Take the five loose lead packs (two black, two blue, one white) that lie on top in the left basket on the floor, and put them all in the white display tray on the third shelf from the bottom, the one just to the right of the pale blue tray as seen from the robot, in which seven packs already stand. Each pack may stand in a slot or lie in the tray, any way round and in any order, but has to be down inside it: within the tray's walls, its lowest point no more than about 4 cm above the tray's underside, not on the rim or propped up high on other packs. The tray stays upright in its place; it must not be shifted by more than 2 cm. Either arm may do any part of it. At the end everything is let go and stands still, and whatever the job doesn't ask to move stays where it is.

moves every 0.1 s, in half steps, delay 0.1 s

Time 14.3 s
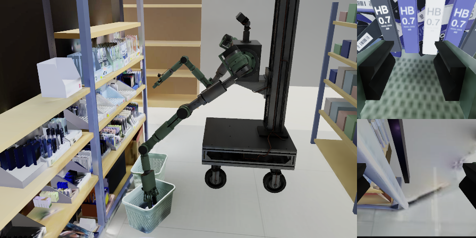C520 R450660880426567507510500600077e569657874 L465774632514597482548509587036e509637652 E500548

R500496500
R500496500
hold
hold
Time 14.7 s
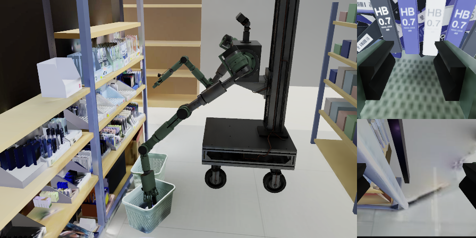C520 R450659880426567507510500600077e568657874 L465774632514597482548509587036e509638652 E500548

hold
hold
L498504500e504506497
L494512503503500506500e517518492
L489522506507500509500e536534485
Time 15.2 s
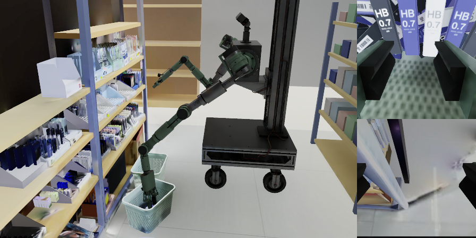C520 R450659880426567507510500600077e568657874 L464774632513598483548509587036e510639652 E500548

L491530507508502513500e549544477
L487528506510502517500e567554473
L497526505511502519500e576554467
L498516498511500519500e584552462
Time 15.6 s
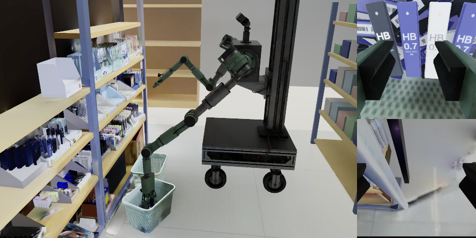C520 R450659881426567507510500599077e568657874 L460778633502599490548508587036e520648647 E500548

L504510499511502519500e580544465
L503500495508500517500e580540469
L507494493506500515500e569530474
L507492493506500511500e556522478
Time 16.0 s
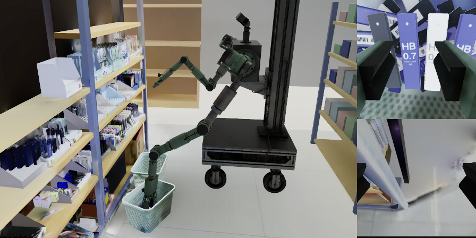C520 R450659881426567507510500599077e568657874 L459779634487599497548508587036e536656640 E500548

L509498493503500506500e533512487
L503500494e514506496
L499500496
hold
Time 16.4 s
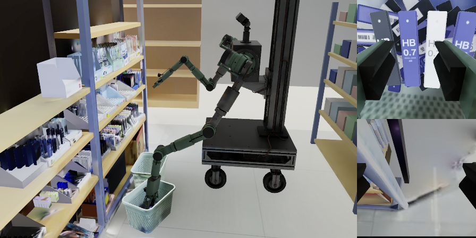C520 R450659881426567507510500599077e568657874 L460778634484599500548508587036e543659638 E500548

hold
L499500496
hold
hold
hold
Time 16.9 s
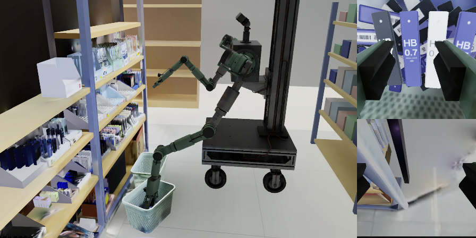C520 R450659881426567507510500599077e568657874 L460778634483599499548509587036e544659637 E500548

L500504498503502506500
L500506498506502511500
L504510497506500511500
L502510498506502511500
L499508496508502511500
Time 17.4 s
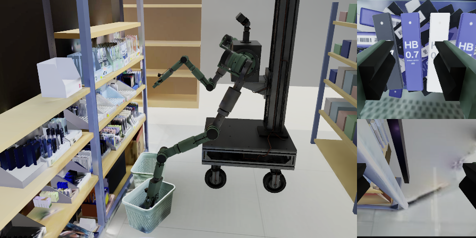C520 R450659881426567507510500599077e568657874 L459779633476597503548509587036e548661636 E500548

L501508496506500511500
L502508498505500509500
L502508498505500509500
L499506496505500509500
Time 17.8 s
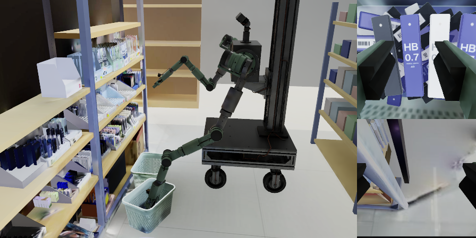C520 R450659881426567507510500599077e568657874 L459780633468594508548509587036e553662634 E500548

L501508496
L500508498
L498506498
L500500500
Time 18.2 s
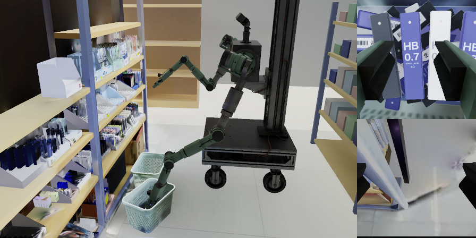C520 R450659881426567507510500599077e568657874 L459782633465593510548509587037e555662633 E500548

L500500500
hold
hold
L497502490
L494502485
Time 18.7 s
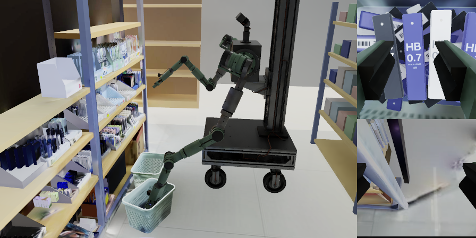C520 R450659881426567507510500599077e568657874 L459782632465593510548509587037e554662633 E500548

L494500489
L496502488
L496502486
L496502484
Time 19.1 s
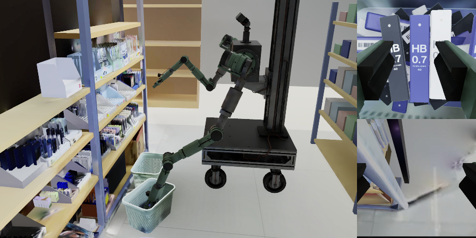C520 R450659881426567507510500599077e568657874 L458782631465593510548509587037e552661632 E500548

L496502486
L496502486
L496502488
L499502490
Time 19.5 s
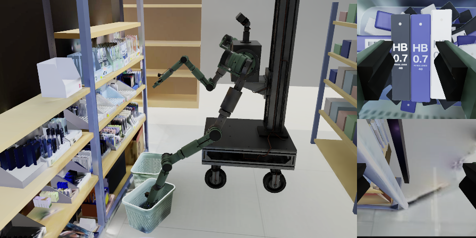C520 R450659881426567507510500599077e568657874 L456782628465593510548509587038e551660631 E500548

L499502492
L499494494
L499488496
L502492502504498497537
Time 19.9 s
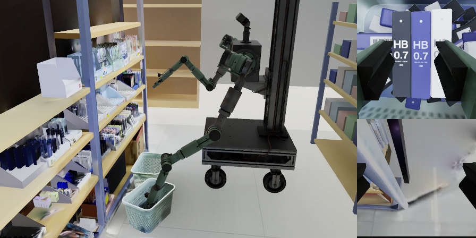C520 R450659881426567507510500599077e568657874 L457781626465593510548509587038e550660630 E500548

L505494507509498495537
L503494508511498494527
L503494508509496495509
L503498504
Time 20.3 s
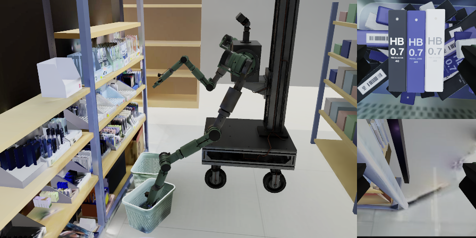C520 R450659881426567507510500599077e568657874 L458780627469594515547502588075e549659628 E500548

hold
hold
hold
L496508501
L492516499500502500500
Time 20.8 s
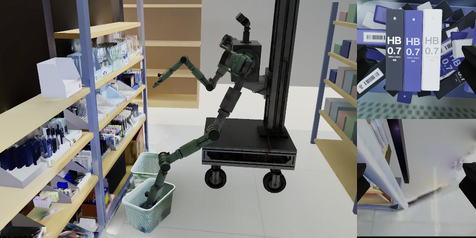C520 R450659881426567507510500599077e568657874 L458780628470594516547500588075e548659628 E500548

L490518499
L492518501502502502500
L496520501
L496520499
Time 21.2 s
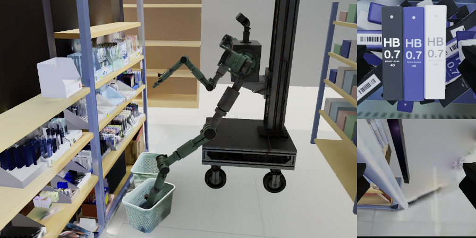C520 R450659881426567507510500599077e568657874 L457784628470594517549500587075e543657629 E500548

L496510501500498500494
L496500501500498500494
L500500500500500500495
hold
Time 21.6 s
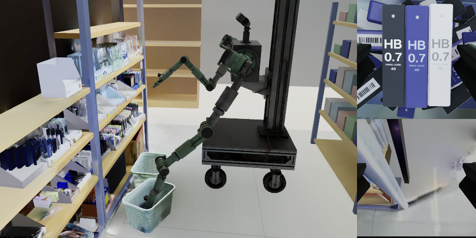C520 R450659881426567507510500599077e568657874 L457785627469594517548500588069e540656630 E500548

hold
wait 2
L500500500500500500493
L500498500500500500493
L500498500500500500486
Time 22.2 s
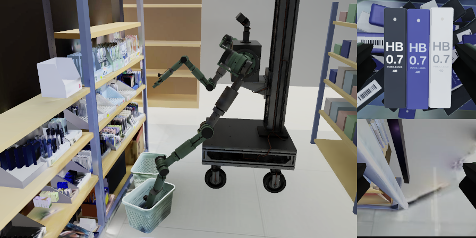C520 R450659881426567507510500599077e568657874 L456785627469593517548500588064e540656630 E500548

L500498500498500500492
L500498500500500500495
L502500500500502500495
L504476497500500500495
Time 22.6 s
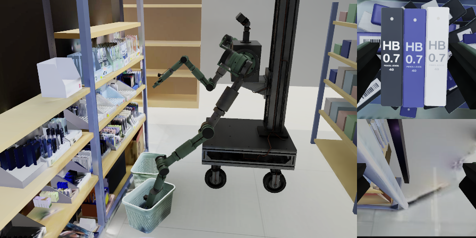C520 R450659881426567507510500599077e568657874 L456785627469593517548500588058e542656629 E500548

L506450497500500500505
L511446492
L513446494
L509470495
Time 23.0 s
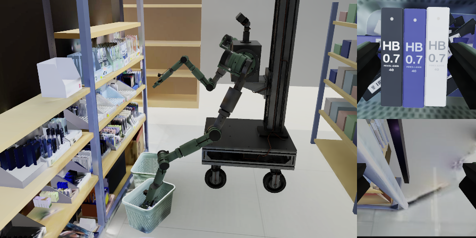C520 R450659881426567507510500599077e568657874 L457774626468593517548500588058e550659626 E500548

L506496497
hold
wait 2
L506454499
L508408497
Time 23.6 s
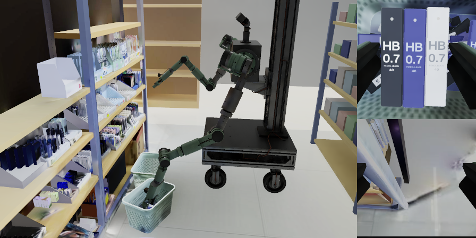C520 R450659881426567507510500599077e568657874 L457770626469593517548500588058e554659625 E500548

L511398494
L513398492
L510398499
L507398505
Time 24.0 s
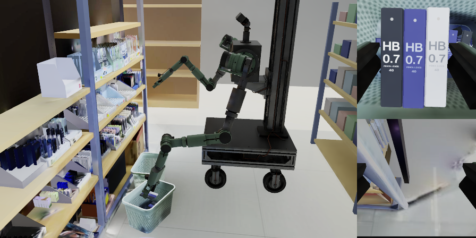C520 R450659881426567507510500599077e568657874 L460748626469593517548500588058e562660620 E500548

L502406528500500502500
L497412551500498502500
L491422568501496504500
L489432578501496506500
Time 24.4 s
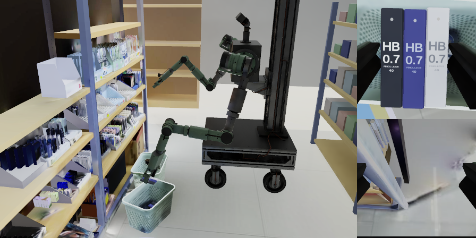C520 R450659881426567507510500599077e568657874 L460727633467593517546500589058e563659620 E500548

L489434582503496504500
L487432583503496504500
L487432583501498506500
L487434583501498506500
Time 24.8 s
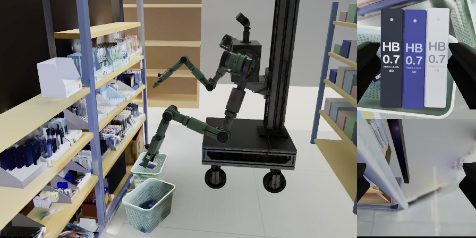C520 R450659881426567507510500599077e568657874 L457712650464592517543500590058e559661628 E500548

L487432583503496504500
L487432583503496504500
L487432583501496506500
L487432583501496506500
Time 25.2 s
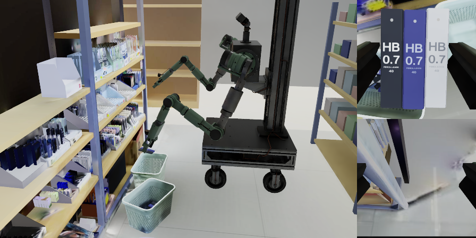C520 R450659881426567507510500599077e568657874 L455698668460590516539501592058e552662639 E500548

L487432583
L487430583503498504500
L485430585503496506500
L487432583501496506500
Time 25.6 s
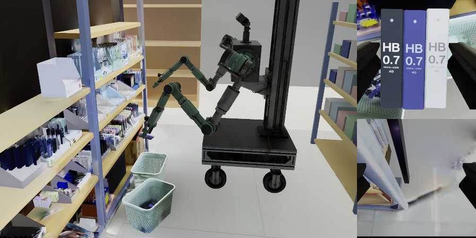C520 R450659881426567507510500599077e568657874 L452683686457589516537500593058e542659652 E500548

L487430583501496506500e444472546
L487430585503496504500e441466542
L487430585503498504500
L485430583501496506500
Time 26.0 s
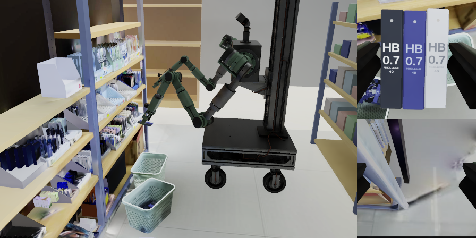C520 R450659881426567507510500599077e568657874 L450668704454587516533500594058e531653664 E500548

L487430583501496506500
L489430582503496506500e446450546
L487430583503496504500e443446538
L485430581501498504500
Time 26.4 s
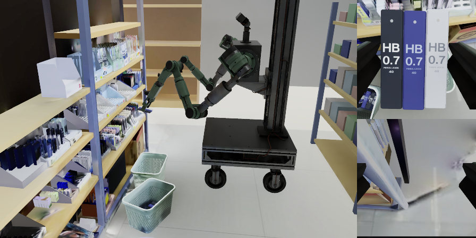C520 R450659881426567507510500599077e568657874 L447654722450585516529499596058e521644678 E500548

L487428583501498506500
L489428582501496506500
L489430582503496506500e455430542
L487428585503498506500e452424533
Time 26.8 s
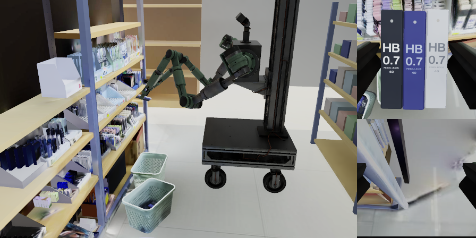C520 R450659881426567507510500599077e568657874 L445639740447584515527500596058e513631690 E500548

L487430581501498504500
L489430580501496504500
L494458547
L500486514e487484496
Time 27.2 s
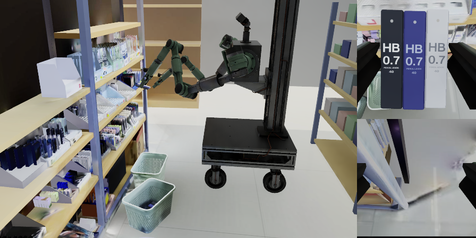C520 R450659881426567507510500599077e568657874 L442625756445582514524499597058e507617699 E500548

Le488494488
hold
hold
hold
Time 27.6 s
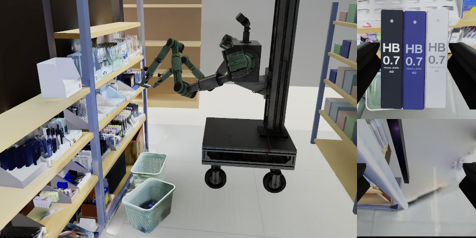C520 R450659881426567507510500599077e568657874 L443624757445582514524499597058e505614700 E500548

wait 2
L492502503e498498500
L470506516e497490505
L446510530500498500500e493478511
L426512536e490466516
L416516538500496502500e488460516
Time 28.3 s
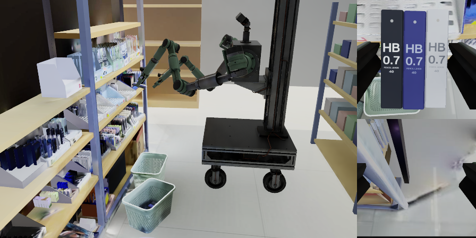C520 R450659881426567507510500599077e568657874 L434626761444582513523500597058e504611701 E500548

L414520532e488458518
L416522524500496500500e490458517
L430522518e492460517
L447518511e496472513
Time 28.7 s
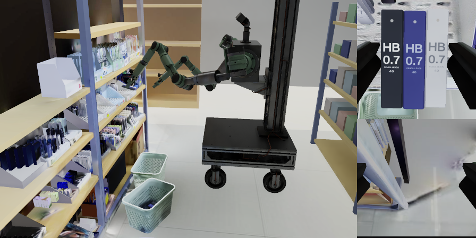C520 R450659881426567507510500599077e568657874 L415631767443582511520500598058e502603704 E500548

L469512506e497484506
L488504502e498494502
hold
hold
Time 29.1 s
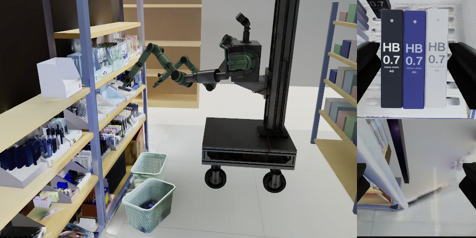C520 R450659881426567507510500599077e568657874 L410633768443582512520500598058e501599706 E500548

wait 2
L500504500
L500510500
L500508500500498500514
L500504500500498500509
L500500500500500500506e495500493
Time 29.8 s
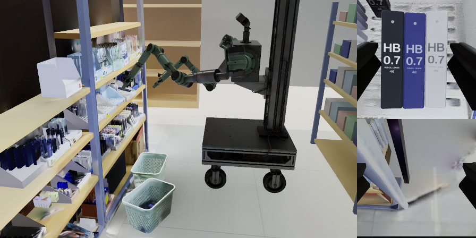C520 R450659881426567507510500599077e568657874 L410634768443582511520500598064e501599706 E500548

hold
hold
hold
L510502499
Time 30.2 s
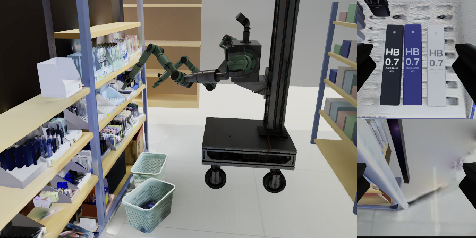C520 R450659881426567507510500599077e568657874 L410634769443582511520500598067e501599705 E500548

L518502496
L543484488500500500470
L564462481500500500470e490518469
L568456481500502500480e485510466
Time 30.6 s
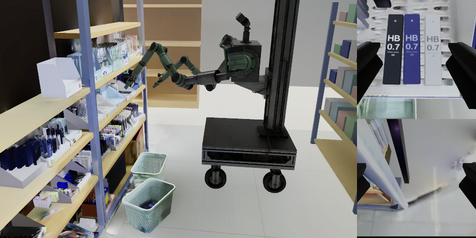C520 R450659881426567507510500599077e568657874 L417630768443581512520499598048e502602704 E500548

L568458479
L570458480500502500505
L570458482
L570458480e486490484
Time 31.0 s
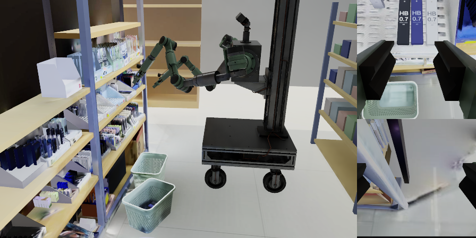C520 R450659881426567507510500599077e568657874 L432620763443581513521500598036e500604700 E500548

L570456480500502500500e481480482
L537476489
L508498499
hold
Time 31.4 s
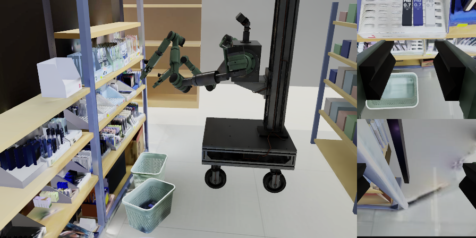C520 R450659881426567507510500599077e568657874 L443613760443581513522499598036e499602698 E500548

hold
L499512496500502498500e499506494
L493540491499506494500e499524480
L485576480499510490500e501546464
L479614467498512486500e506568445
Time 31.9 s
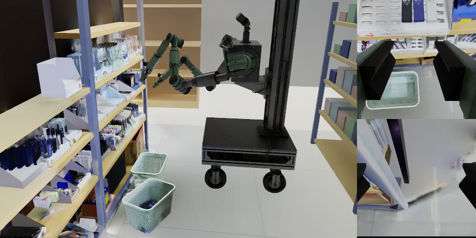C520 R450659881426567507510500599077e568657874 L441619759446583515525499597036e499607695 E500548

L479646452500514482500e514586427
L485670437501516482500e526600412
L493692418501518482500e542610395
L504704398503516481500e557610383
